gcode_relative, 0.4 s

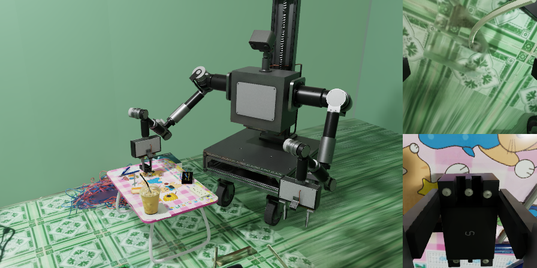R 538 -417 60, 0 0 -100, 96 -28 0, 36. L 545 418 71, 4 0 -100, 0 -100 0, 82. Base. Camera 1752 860 882, -75 -57 -34, -60 80 0

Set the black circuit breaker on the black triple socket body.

T1 G91 G1 X-33.6 Y93.0 Z-2.9 A-0.1 B0.3 C8.0 S23.8
M100 (base) 0.0 0.0 -0.1
